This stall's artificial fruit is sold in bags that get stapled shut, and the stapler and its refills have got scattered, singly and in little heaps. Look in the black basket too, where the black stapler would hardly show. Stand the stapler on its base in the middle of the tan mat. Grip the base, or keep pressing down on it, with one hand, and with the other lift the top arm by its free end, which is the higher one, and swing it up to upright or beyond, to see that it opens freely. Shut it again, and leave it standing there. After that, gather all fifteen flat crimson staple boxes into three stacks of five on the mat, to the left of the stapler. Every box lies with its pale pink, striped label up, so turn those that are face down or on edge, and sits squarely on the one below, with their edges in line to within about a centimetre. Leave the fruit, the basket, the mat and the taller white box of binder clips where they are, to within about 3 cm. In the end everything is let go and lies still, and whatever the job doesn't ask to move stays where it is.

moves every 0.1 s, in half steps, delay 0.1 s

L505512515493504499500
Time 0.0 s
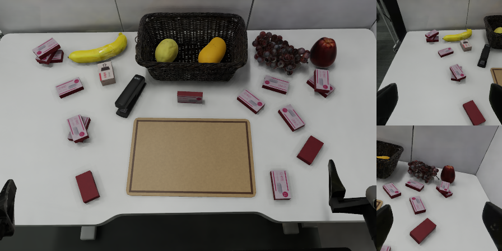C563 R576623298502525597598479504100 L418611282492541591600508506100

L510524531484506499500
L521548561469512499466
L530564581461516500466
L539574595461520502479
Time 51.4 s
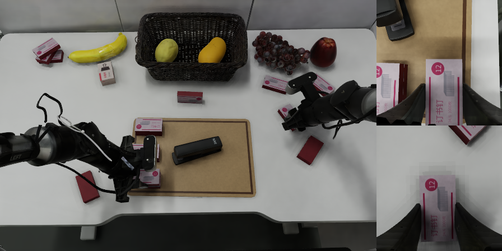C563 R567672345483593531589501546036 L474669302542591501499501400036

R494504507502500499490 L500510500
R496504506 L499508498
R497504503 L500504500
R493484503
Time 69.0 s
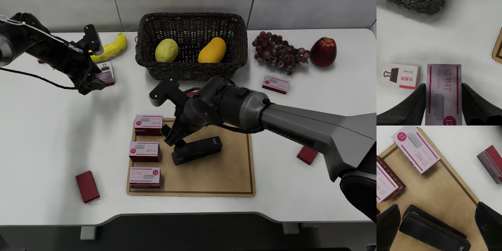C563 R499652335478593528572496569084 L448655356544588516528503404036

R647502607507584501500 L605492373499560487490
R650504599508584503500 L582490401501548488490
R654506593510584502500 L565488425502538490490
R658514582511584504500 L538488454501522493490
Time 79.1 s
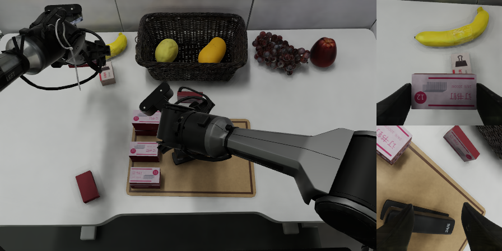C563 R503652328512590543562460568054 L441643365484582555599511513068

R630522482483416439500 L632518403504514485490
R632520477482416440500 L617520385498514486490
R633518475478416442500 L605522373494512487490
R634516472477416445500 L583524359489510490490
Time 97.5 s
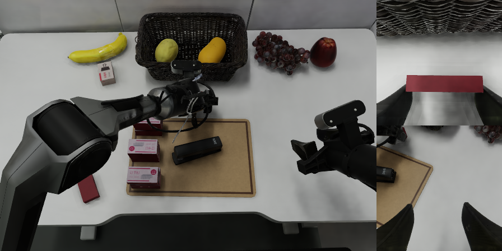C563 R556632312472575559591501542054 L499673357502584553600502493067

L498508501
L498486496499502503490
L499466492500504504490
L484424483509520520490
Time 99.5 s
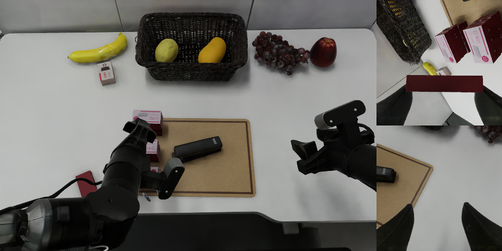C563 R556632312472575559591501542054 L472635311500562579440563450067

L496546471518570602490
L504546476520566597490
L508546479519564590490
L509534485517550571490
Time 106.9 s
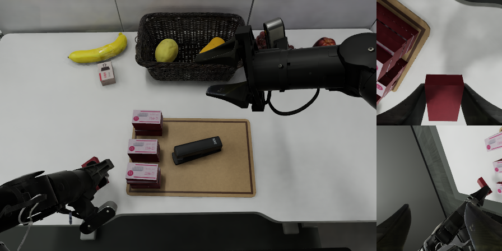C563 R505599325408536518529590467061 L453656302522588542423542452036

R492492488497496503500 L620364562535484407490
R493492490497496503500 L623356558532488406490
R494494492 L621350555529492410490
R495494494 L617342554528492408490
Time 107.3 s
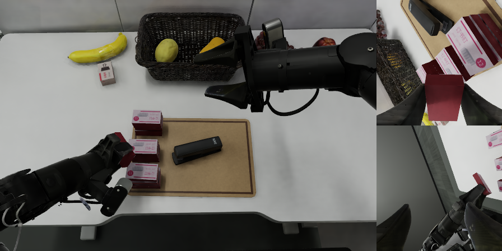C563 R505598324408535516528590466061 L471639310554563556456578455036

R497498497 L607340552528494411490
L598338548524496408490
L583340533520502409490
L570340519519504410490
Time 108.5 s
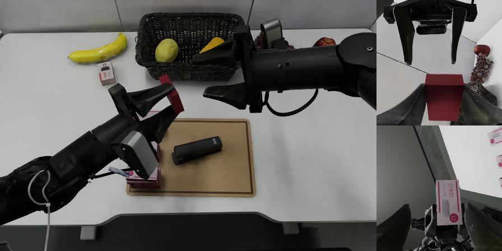C563 R504598324407534516528590466061 L495602317579499561526591468036

L502474499505500491490
L500482500504500494490
L498492501
L498494501
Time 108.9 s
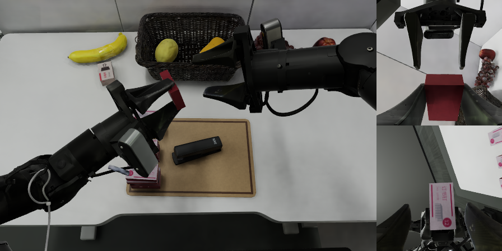C563 R504598324407534516528590466061 L495599317579494561529591470036

hold
hold
hold
R486508502501502502500
R470514502503504501500
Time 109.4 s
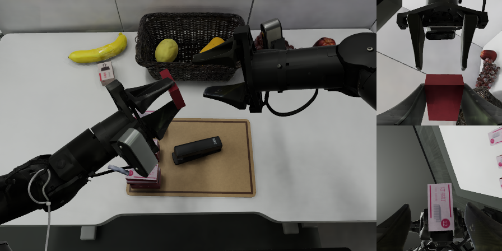C563 R503598323407534515528590466061 L495599317579494561530591471036

R453524508503508503500
R443532515503510501500
R450532516502508499500
R461526516501506497500
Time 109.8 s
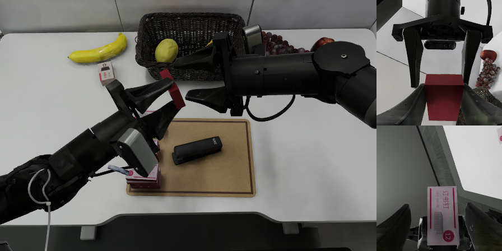C563 R494601324407532517525591467061 L495599317579494561530591470036

R481514511
R493506508
R499500507503504501464
R501500508503504501464
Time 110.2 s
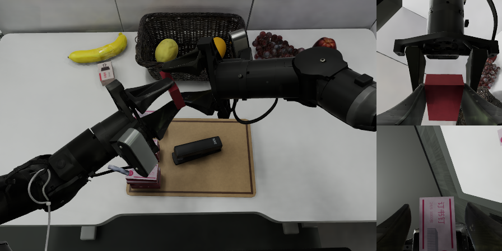C563 R492603324407533518526591467047 L495599317579494561530591470036

R503500507502504499478
R502502505502504499489
R502502505500504500489
R502502504500502500489
R502502504
R502502504
L500500500500500500519
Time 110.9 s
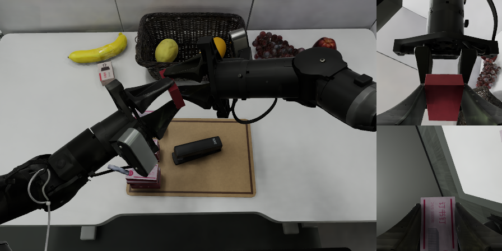C563 R492603325407532518525591467036 L495599317579494561530591471036

L500500500500500500519
L500500500500500500513
R499502494
R499500494
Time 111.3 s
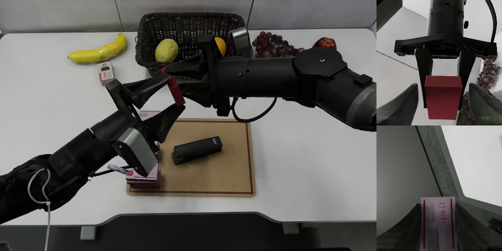C563 R492603326408533521525591467036 L495599317579494561530591471054

R499500494
R499498494
R498498495 L487502491
R498500495 L473504484499498503500
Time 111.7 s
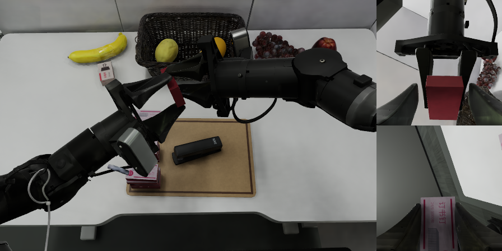C563 R492603326408533520525591467036 L495598317579493561530591471054

L447526485484490507500
L426548492468482512500
R517496494503498497490 L403566513450468510500
R533492490506496495490 L388572529436456505500
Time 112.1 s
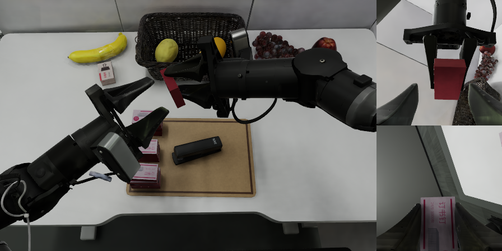C563 R492603325407533519525591467036 L484601316574502568530589465054

R511514480530480484490 L373562525431446494500
R482536475554464473490 L363552512432444485500
R460564474573450462490 L363548494435442477500
R448582477584442457490 L368550481435444473500
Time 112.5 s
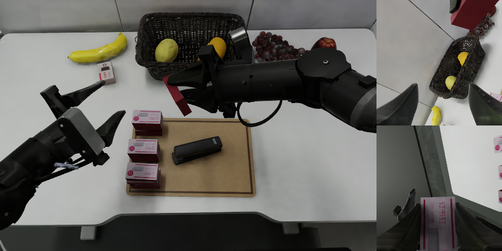C563 R491607321409540511539592492036 L461608320549525583550570449054

R453590493588438456490 L380562467433442469500
R461594507590438457490 L389568458431440465500
R472596515590436457490 L398574450433438464500
R478596519591434459490 L405576446433438464500
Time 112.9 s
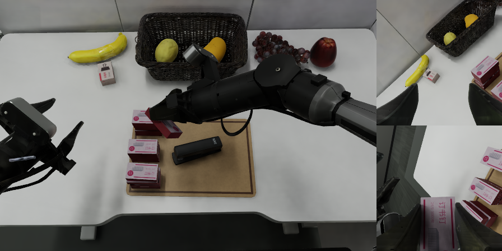C563 R483623318418558500551572548036 L440618314527548584579539453054

R478592519590428461490 L422570443440442464500
R478590519588426462490 L439560442445446461500
R476582515582426467490 L462546449456458467500
R477576513575426472490 L477534460467470471500
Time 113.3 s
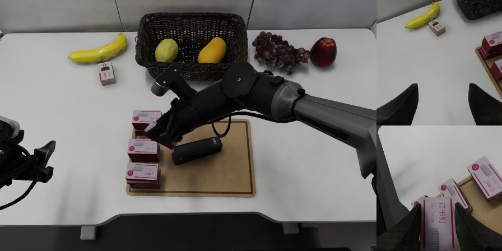C563 R479639317433574497531531590036 L427627305511567573596512475054

R479556512561440479490 L493520475481484482500
R483538512548454485490 L502510486489494490500
R489516514530476493490 L508506494494502496500
R491502515519488498490 L506504495
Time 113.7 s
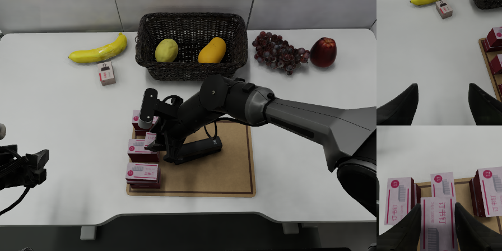C563 R477648316442581497503506600036 L426629302510571570599503483054

R493494514512498501490 L506506495
R493492514510500502490 L506506495
R493492514508502503490 L505504496
R493492514507502501490 L504504498
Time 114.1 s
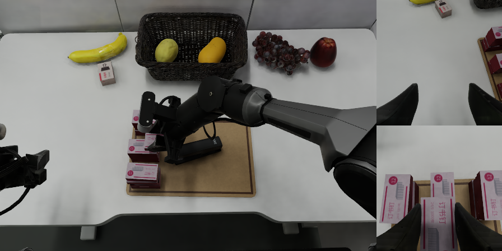C563 R477648316442581498502504600036 L426629302510572569598502483054

R494492511507502501490
R497496508
hold
hold
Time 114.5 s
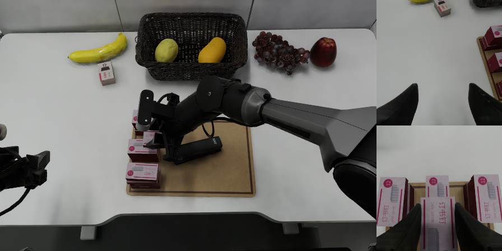C563 R476647318441581501502500600036 L426629302511572568598502482054

hold
hold
hold
R479504498
R460508498
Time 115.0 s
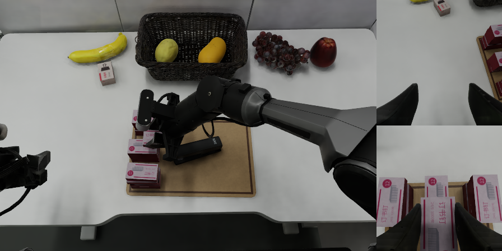C563 R476647318441581501502500600036 L426629302511572568598502482054

R445526499498500501490
R440542499
R458546499
R476542500
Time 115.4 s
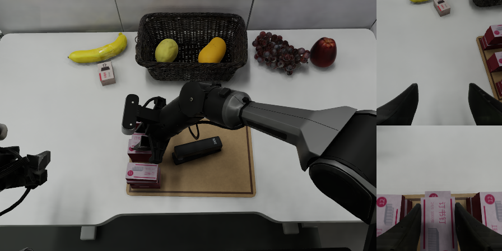C563 R467653317442581500501500600036 L426629302511572568598502482054

R487522501
R493508503
R496502500
R496502500
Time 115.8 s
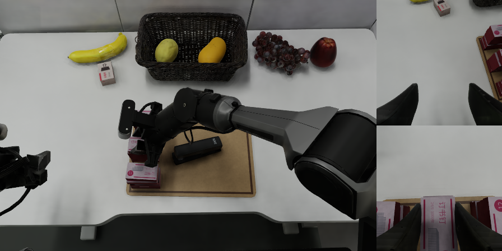C563 R466656318442581501502501600036 L426629302511572568598502482054

hold
hold
R497500499501500502514
R498502501501500502514
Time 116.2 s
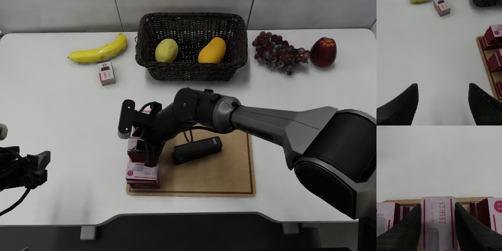C563 R466656318441581501503501600039 L426629302511572568598502482054

R500502500500500500509
hold
hold
hold
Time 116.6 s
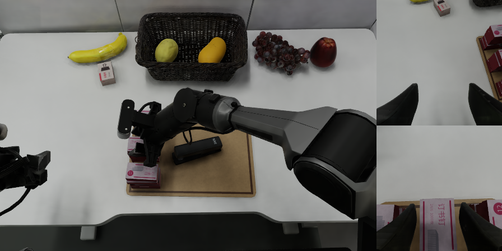C563 R465656318440580501503501600049 L426629302511572568598502482054

R504484498
R503468497
R542456505494510496500
R578448513491520495500
R624456516488534492500
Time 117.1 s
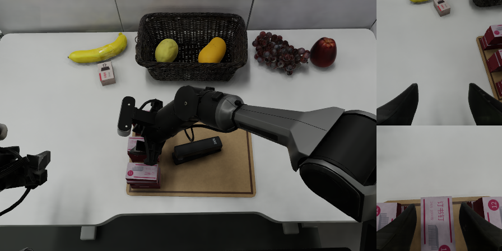C563 R469650318441581503507502600049 L426629302511572568598502482054

R655470522485544491500
R669478513486550493500
R672478506489552494500
R669476494494554496500
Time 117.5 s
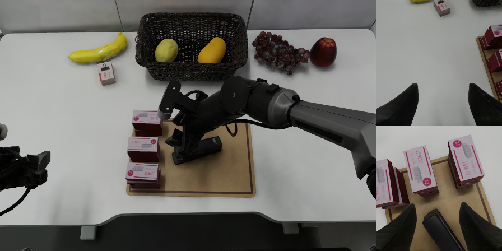C563 R495645321446584510532509594049 L426629302511572568598502482054

R667474490497556499500
R664474485502558499500
R663474481504558500500
R660472476510562502500
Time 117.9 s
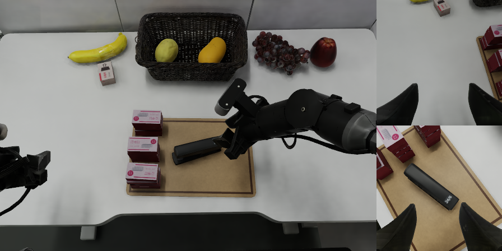C563 R522640318452584526560510579049 L426629302511572568598502482054

R659472472514562502500
R645470471519562502500
R635470474521560503500
R604476481521548502500
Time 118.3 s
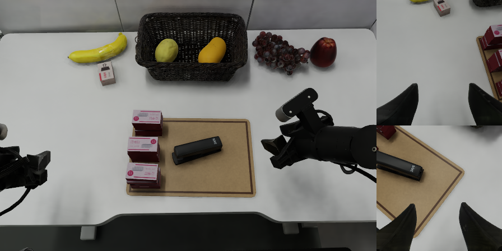C563 R547635314464580548583505555049 L426629302511572568598502482054

R579480486518538501500
R545488493511522500500
R525494497506512499500
R512500501
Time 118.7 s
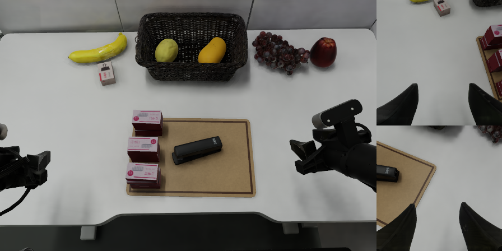C563 R556632312471576558591502542049 L426629302511572568598502482054

R509502500
R507500501
R507500501
R505500502
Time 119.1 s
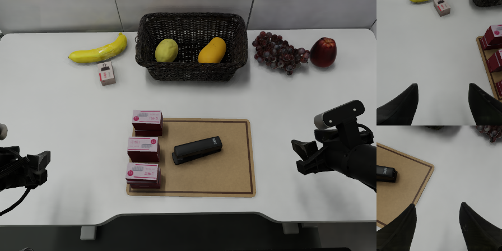C563 R556632312472576559591502542049 L426629302511572568598502482054

R504500500
hold
hold
hold
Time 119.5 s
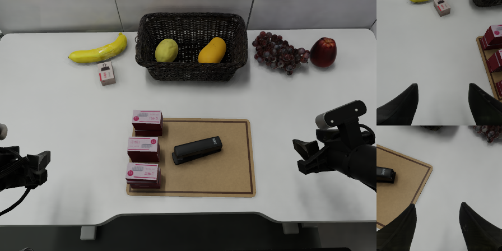C563 R557632312472575560591502541049 L426629302511572568598502482054

hold
hold
hold
hold
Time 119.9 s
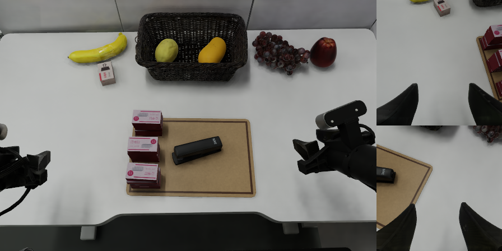C563 R557632312472575560591502541049 L426629302511572568598502482054

hold
hold
hold
hold
